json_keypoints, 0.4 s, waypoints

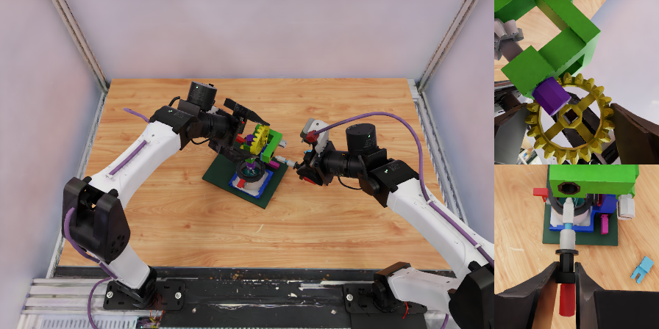R 272 -94 205, 42 76 -49, 89 -46 5, 18. L 331 16 248, 31 -70 -64, 64 -34 69, 80. Camera -172 22 954, 52 2 -86, 1 -100 -2
{"right": {"points": [221.9, -186.1, 264.4, 255.4, -85.8, 204.6, 288.8, -102.9, 206.4]}, "left": {"points": [293.8, 100.4, 324.5, 363.1, -1.4, 282.5, 299.0, 33.1, 213.3]}}

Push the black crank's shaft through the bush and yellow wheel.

{"right": {"points": [222.0, -186.1, 264.4, 261.1, -88.7, 204.9, 283.2, -100.0, 206.1]}, "left": {"points": [294.4, 100.1, 309.6, 359.4, 0.8, 262.8, 304.1, 30.3, 203.3]}}
